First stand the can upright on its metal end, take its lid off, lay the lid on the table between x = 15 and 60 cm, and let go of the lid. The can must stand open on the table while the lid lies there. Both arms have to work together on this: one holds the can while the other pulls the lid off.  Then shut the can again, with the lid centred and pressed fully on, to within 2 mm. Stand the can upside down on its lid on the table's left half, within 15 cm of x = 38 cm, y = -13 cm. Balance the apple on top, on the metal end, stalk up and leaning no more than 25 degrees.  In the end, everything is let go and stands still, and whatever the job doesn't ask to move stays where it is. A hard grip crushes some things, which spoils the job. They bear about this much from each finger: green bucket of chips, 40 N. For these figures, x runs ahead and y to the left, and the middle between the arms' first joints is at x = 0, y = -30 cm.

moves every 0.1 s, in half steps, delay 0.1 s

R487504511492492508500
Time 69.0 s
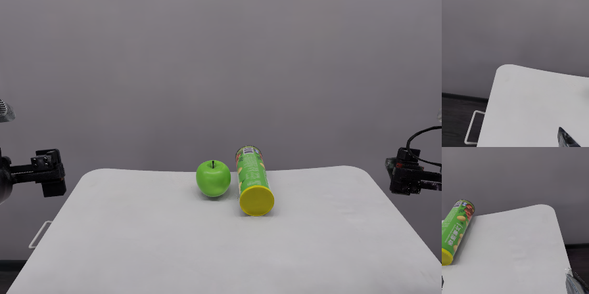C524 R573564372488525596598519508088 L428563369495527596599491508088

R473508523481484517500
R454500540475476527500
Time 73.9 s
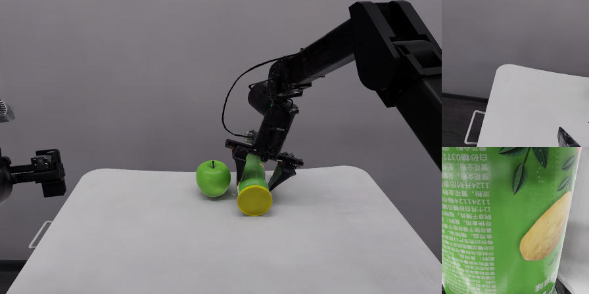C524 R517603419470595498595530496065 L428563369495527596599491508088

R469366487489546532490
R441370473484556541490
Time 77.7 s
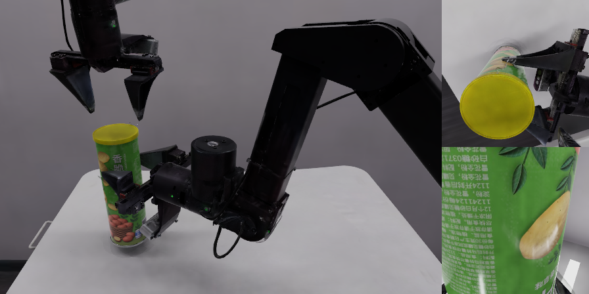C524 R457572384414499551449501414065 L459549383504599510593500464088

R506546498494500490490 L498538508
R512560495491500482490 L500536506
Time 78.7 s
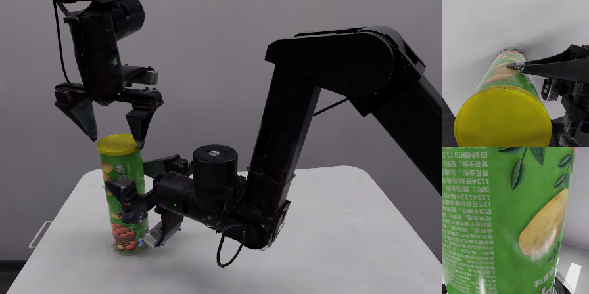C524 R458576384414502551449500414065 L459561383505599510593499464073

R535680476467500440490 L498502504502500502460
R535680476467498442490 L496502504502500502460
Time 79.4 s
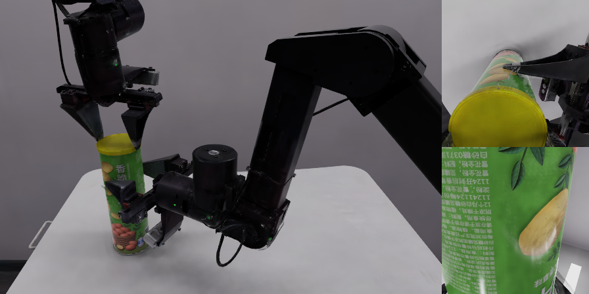C524 R458576384414502551449500414065 L459561383506599511593499463070

R535678476467498442490 L496470504
R535680476467500442490 L496462502
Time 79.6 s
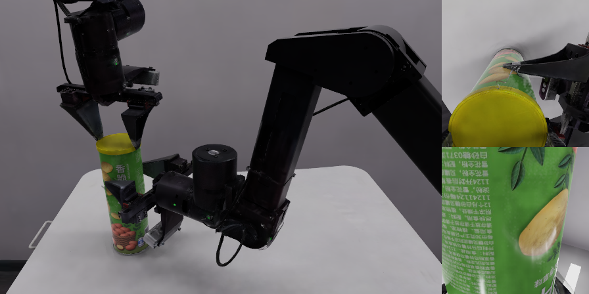C524 R458576384414502551449501414065 L459561383505600509593499463070

R537680478467500442490 L498454504
R541680482467502442490 L502446508506498498490
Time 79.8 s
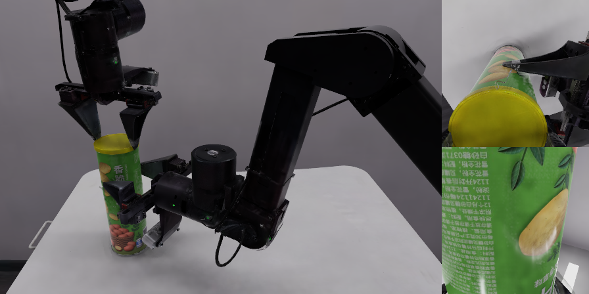C524 R457576383413502550450500413065 L458558383504600509593500463070

R541678480467502442490 L502454504
R541678480467502442490 L500486490
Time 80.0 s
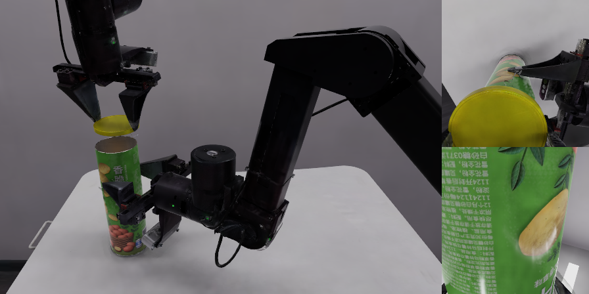C524 R457576383413502550450500413065 L459552384505599513593501463070

R541678482467502442490 L502496492
R541678482467502442490 L502500496
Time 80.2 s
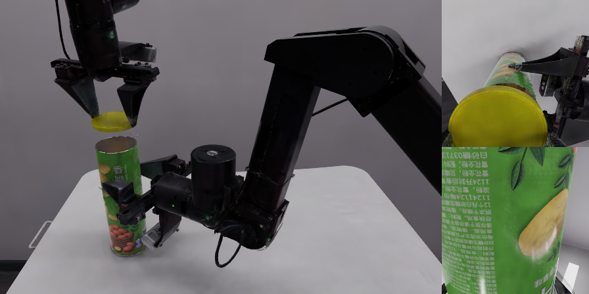C524 R457576383413502550450500413065 L458552384504599512593500463070

R541678480467502442490 L504500496
R541678480467502442490 L504500496
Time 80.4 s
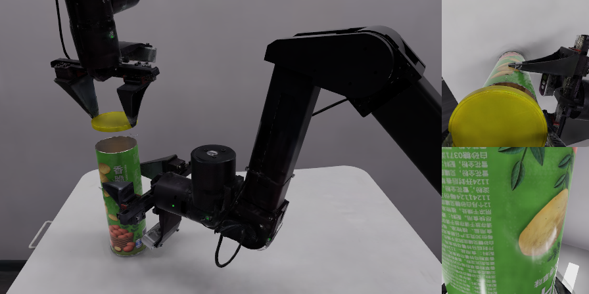C524 R457576383413502550450500413065 L458552384504599512593500463070

R541678482467502440490 L504500496
R541678482467502440490 L504500498
R541680480469502443490
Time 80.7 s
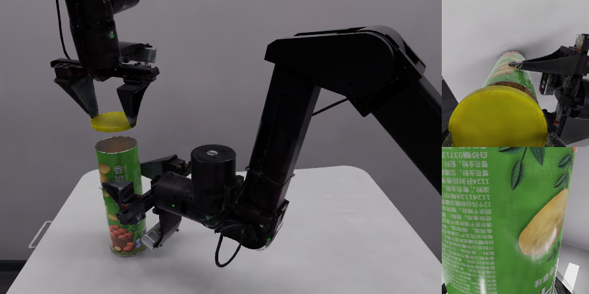C524 R457576383413502550450500413065 L458552384504599511593500464070

R541680482469502443490
R541678482469502443490
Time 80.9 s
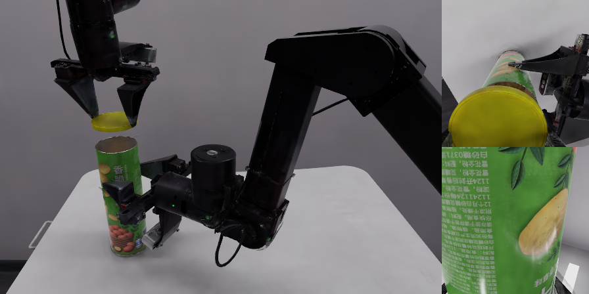C524 R457576383413502550450500413065 L458552384504599511593500464070

R541678482467502440490
R541678482467502440490
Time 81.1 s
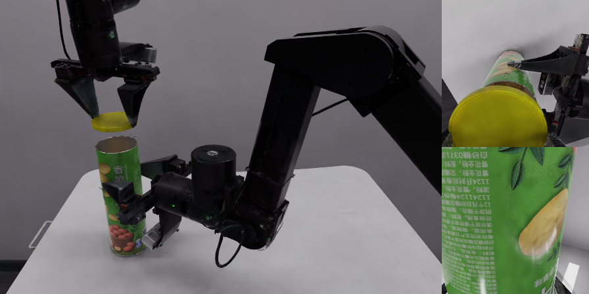C524 R457576383413502550450500413065 L459552384504599511593500464070

R535658484472502449490 L501500528
R531636485476502457490 L502498556
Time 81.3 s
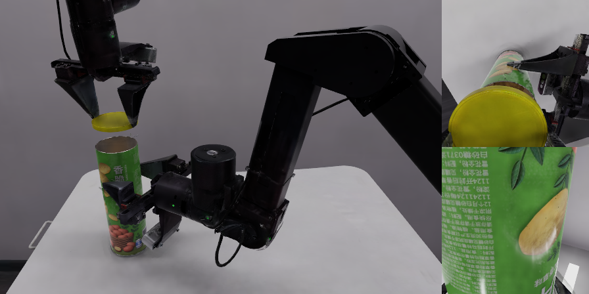C524 R457576383413502550450500413065 L459551385505599511593499464070

R524600491483502467490 L500500588
R516566495489502477490 L499498606
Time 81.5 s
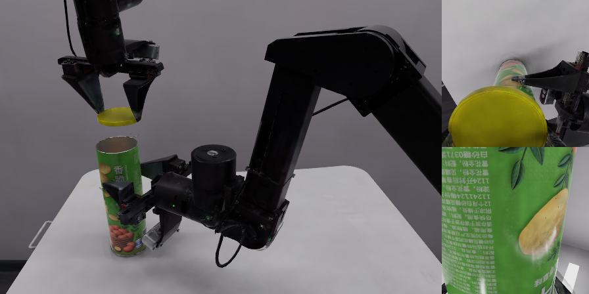C524 R457576383413502550450500413065 L459551392505599511594499465070

R508534498497504488490 L499516608
R500502502502504500490 L500534600
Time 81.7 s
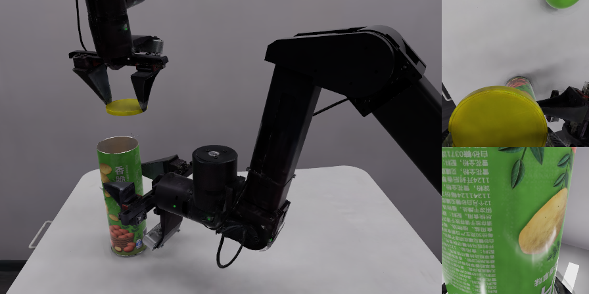C524 R458576383414502550450500414065 L459552406505599512594500465070

R500508502500502496523 L501570568
R500510502500502496523 L500596542
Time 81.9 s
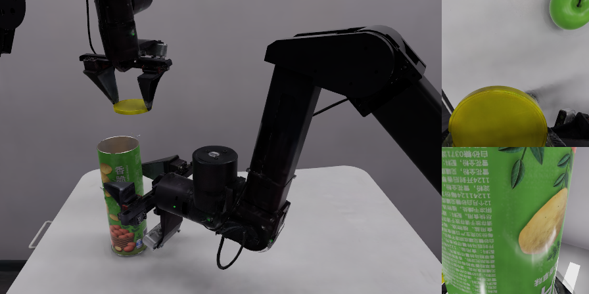C524 R458575383414501551449500414068 L459559413504599510594499465070

R500512500498500496518 L501610524
R502516500 L503616520
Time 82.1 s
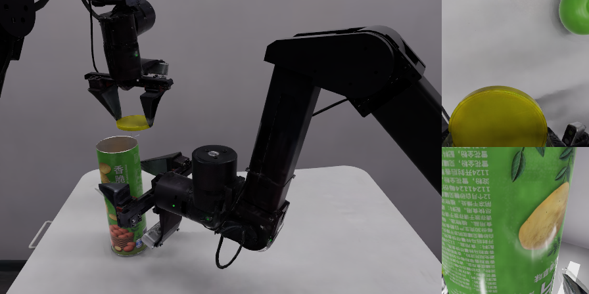C524 R457575383414501551449500414085 L459567414504600509594499465070

R502526500498500494500 L503616516506502498490
R502534500498500494500 L501616514506502498490
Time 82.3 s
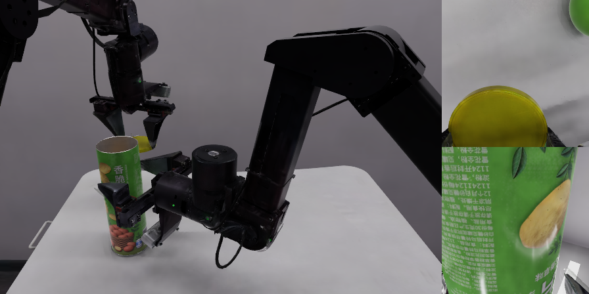C524 R457575383414501551449500414086 L459582415504600508594499465070

R502538500 L501616514506502498490
R502536500 L501616514506502500490
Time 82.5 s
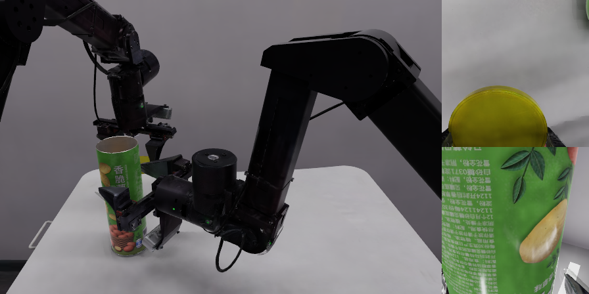C524 R457578383414501551449500414086 L459594415504600509594499465070

R502528500 L503596512
R502524500 L502576510
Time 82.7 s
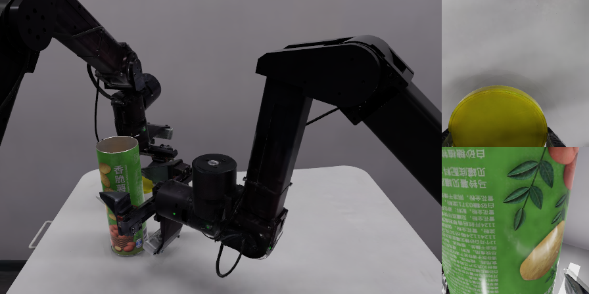C524 R457579383414501551449500414086 L459602415504600509594499465070

R502518500 L500546510
R502516500 L498532506
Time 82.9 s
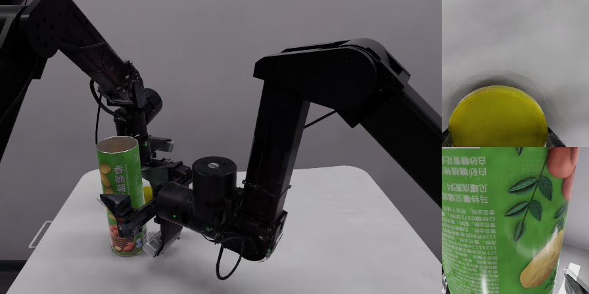C524 R457580383414501551449500414086 L459610416504599510593499465070

R502514500 L498518504
R502516498 L498512502
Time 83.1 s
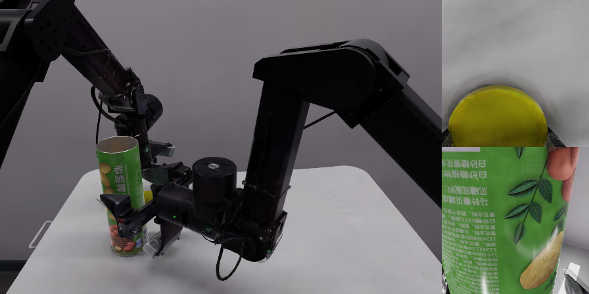C524 R457580383414501551449500414086 L459611416505599510593499464070

R502516498 L498506502
R502512500 L498506502
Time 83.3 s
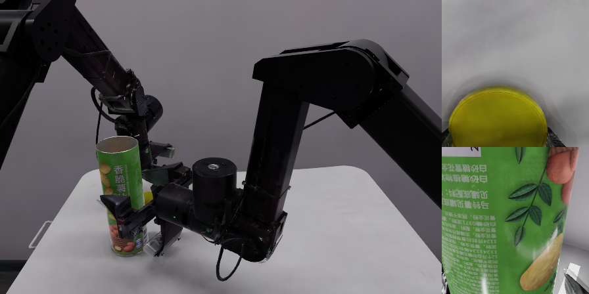C524 R458580383414501551449500414086 L459611416505599510593499464070

R502508500 L498506502502502500518
R502508500 L498506502502502500518
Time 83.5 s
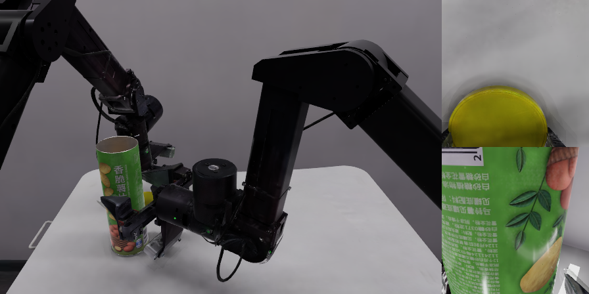C524 R458581383414502551449501414086 L459611416505599511593499464072

R500506498 L498506502502502500515
hold
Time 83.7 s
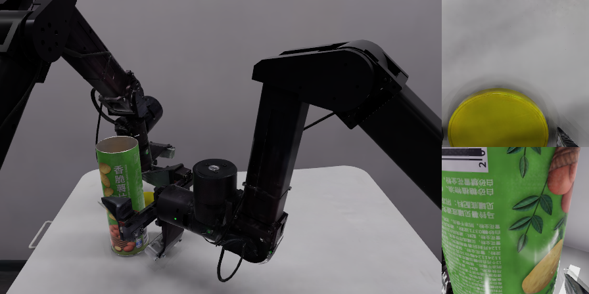C524 R458581383414503551449501414086 L459612416505599511593499464086

L498502498
hold
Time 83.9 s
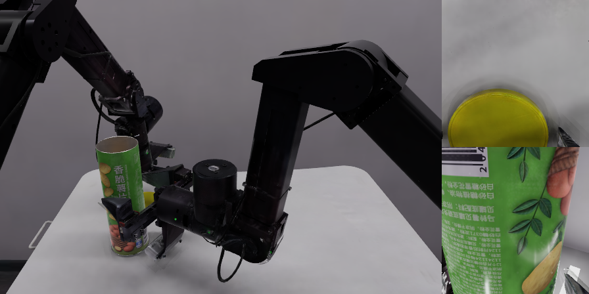C524 R458582383414503551449501414086 L459612416505599511593499464087

L498502498
L498464498
L498426498
L498434500
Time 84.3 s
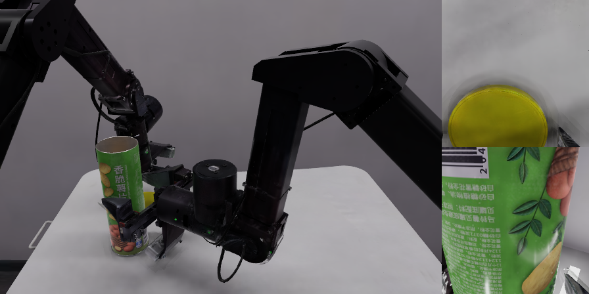C524 R458582383414503551449501414086 L459609416505599510593499464087

L500466504
L498496496
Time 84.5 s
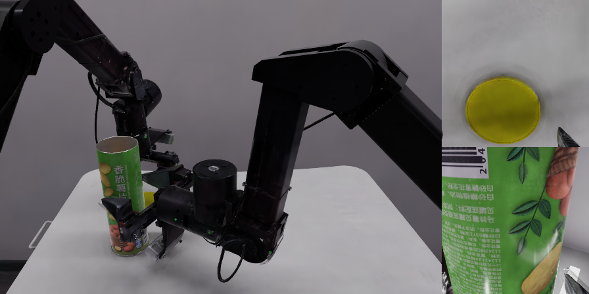C524 R458582383414503551449501414086 L459603417505599512593500464087

L498498496
L498496498
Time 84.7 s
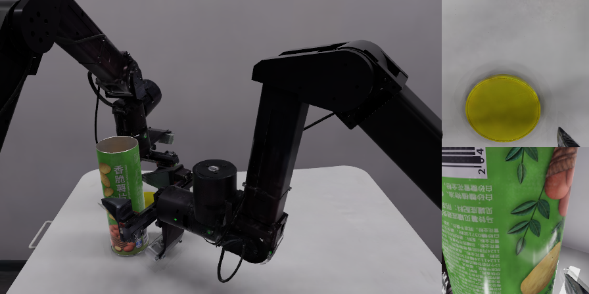C524 R458582383414503551449501414086 L459603416505599512593500464087

L498496498
hold
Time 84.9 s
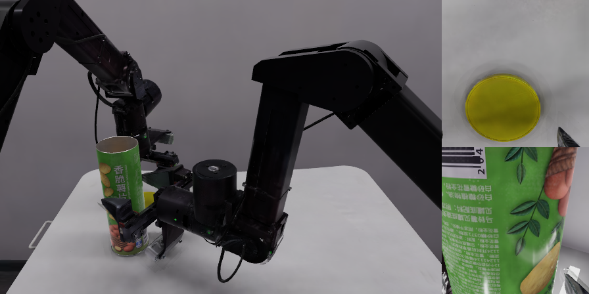C524 R458582383414503551449501414086 L459603416505599511593499464087

hold
hold
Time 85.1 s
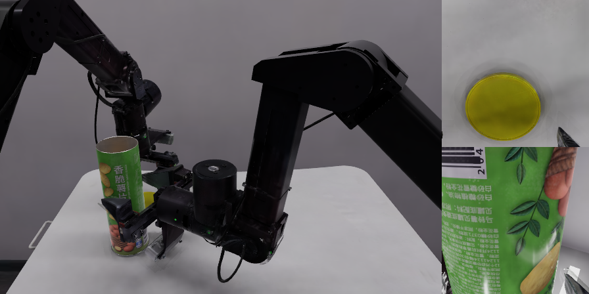C524 R458582383414503551449501414086 L459603416505599511593499464087

L500506500
R500500502 L500516502
R498500502 L502528504
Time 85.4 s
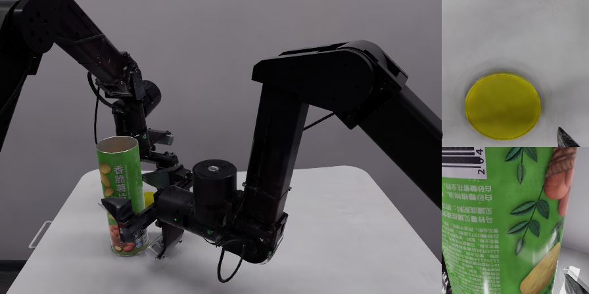C524 R458582383414503551449501414086 L459604416505599511593499463087

R496500502 L502538504
R496498504 L502538500
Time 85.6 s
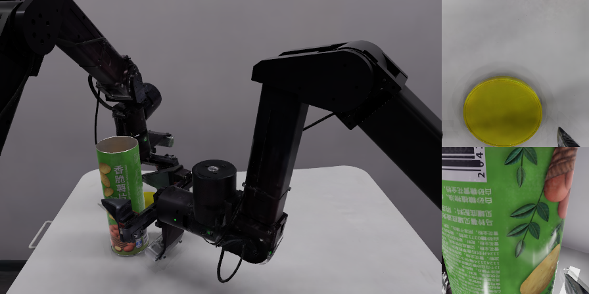C524 R458582383414503551449501414086 L459607416505599511593500463087

R496498502 L502532502
R498498502 L502524504
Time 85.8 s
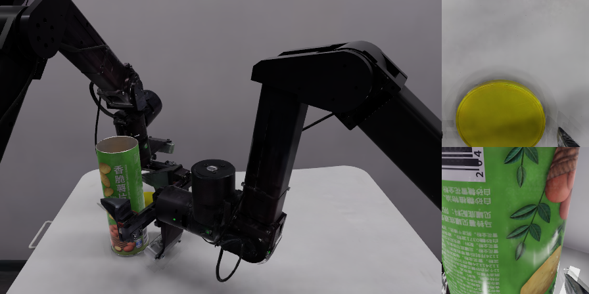C524 R457582383414503551449501414086 L459609416505599511593500463087

R498500502 L502518502
L502512502
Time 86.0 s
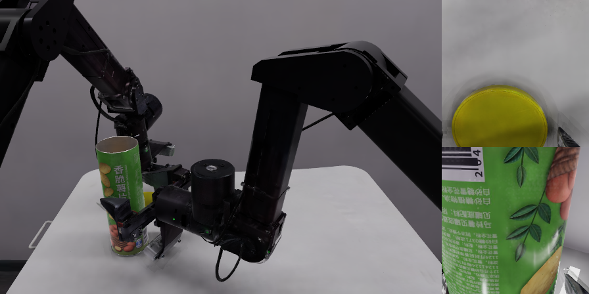C524 R457582383414503551449501414086 L459611416505599511593500463087

L502508502
R498498502500502500460 L502506500498500500460
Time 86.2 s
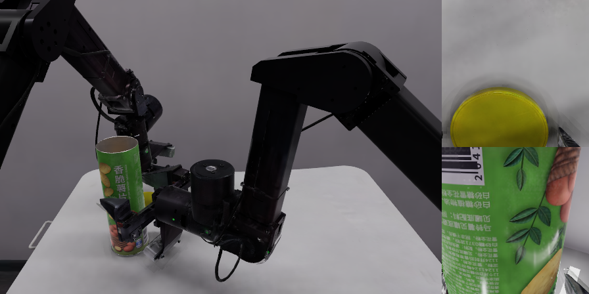C524 R457582383414503551449501414086 L459611416505599511593500463087

R498498502500502500460 L502506500500498500460
R500498500500500500460 L500506500500498500460
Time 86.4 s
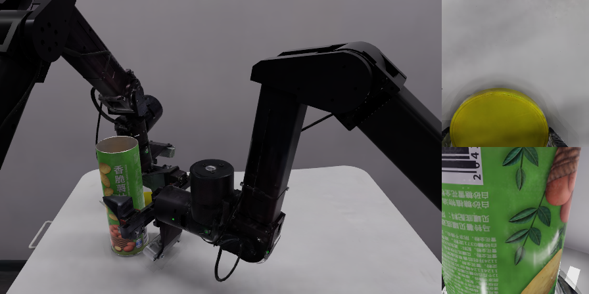C524 R457582383414503551449501414069 L459611416505599511593500463071

R500498500500500500460 L500504500500500500460
R500498502500500500460 L500504500500500500460
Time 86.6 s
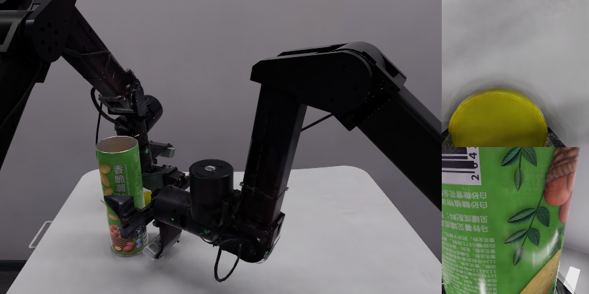C524 R457582383414503551449501414066 L459611416505599511593500463070

R500498502500500500460 L500504500500500500460
L500476500
